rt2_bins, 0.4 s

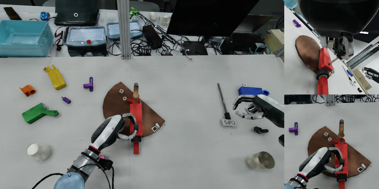R 460 -505 226, 16 97 -20, 95 -21 -24, 37, tips -29 110 191, -30 161 192, -52 159 185, -19 106 114, -62 116 85. L 418 -45 149, 0 -100 2, -100 0 -5, 21, tips -65 -109 174, -63 -151 176, -84 -159 173, -37 -102 119, -79 -117 77. Camera 186 -29 844, 50 -7 -86, -6 -100 5

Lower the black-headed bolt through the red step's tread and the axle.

0 128 128 128 128 128 128 153 128 128 128 128 128 128 128 128 128 128 128 128 128 128 128 128 128 125 128 128 128 255 128 128 128 128 128 128 128 128 128 128 128 128 128 128 128
